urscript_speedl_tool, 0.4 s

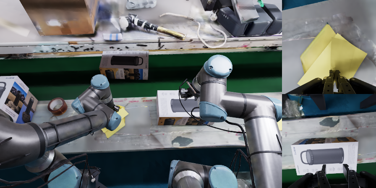R 231 681 435, -1 97 26, -100 -1 0, 44. L -185 920 477, 0 100 0, -98 0 17, 8. Camera 972, 0 83 56, 100 0 0

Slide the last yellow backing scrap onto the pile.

speedl(in_tool([0.000, 0.000, 0.000, 0.00, 0.00, 0.00]), a=5) # right
rq_move(129) # right
speedl(in_tool([-0.006, -0.034, 0.002, 0.00, 0.00, 0.06]), a=5) # left
rq_move(255) # left
